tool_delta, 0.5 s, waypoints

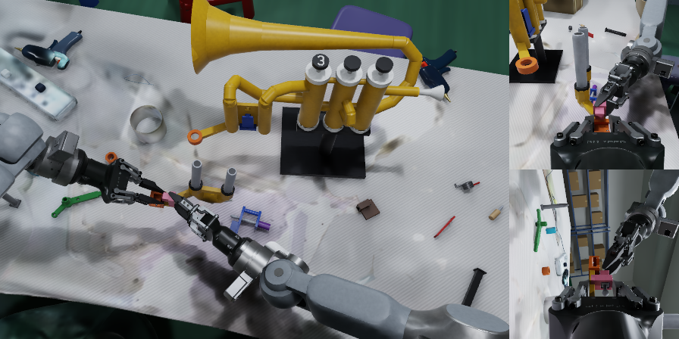R -176 884 335, -80 -10 60, 15 -99 3, 35. L -200 869 336, 78 62 -10, -9 -5 -100, 23. Camera 1046, 0 91 42, 100 0 0

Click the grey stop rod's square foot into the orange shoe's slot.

R500500501500500500465 L493500407510502479509
